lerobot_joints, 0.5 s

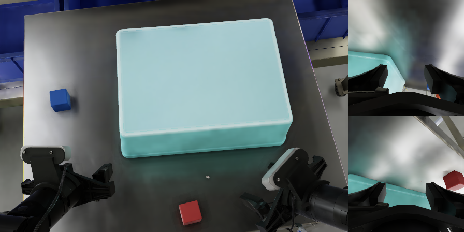R joints 29 61 -21 31 19 -34, 207 -143 50, 45 44 -78, -62 78 8, 65. L joints -25 73 -27 -15 9 -3, 277 162 44, 57 -31 -76, 21 95 -23, 65. Camera 66 29 763, 38 -5 -92, -14 -99 0
{"right_j1.pos": 28.8, "right_j2.pos": 60.6, "right_j3.pos": -20.9, "right_j4.pos": 30.7, "right_j5.pos": 18.7, "right_j6.pos": -33.9, "right_grip.pos": 75, "left_j1.pos": -24.8, "left_j2.pos": 73.0, "left_j3.pos": -27.2, "left_j4.pos": -14.6, "left_j5.pos": 8.5, "left_j6.pos": -3.0, "left_grip.pos": 75}

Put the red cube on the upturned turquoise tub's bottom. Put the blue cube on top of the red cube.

{"right_j1.pos": 33.1, "right_j2.pos": 68.0, "right_j3.pos": -30.6, "right_j4.pos": 36.7, "right_j5.pos": 29.6, "right_j6.pos": -54.9, "right_grip.pos": 76, "left_j1.pos": -19.1, "left_j2.pos": 78.6, "left_j3.pos": -38.5, "left_j4.pos": 5.0, "left_j5.pos": 15.8, "left_j6.pos": -19.9, "left_grip.pos": 76}
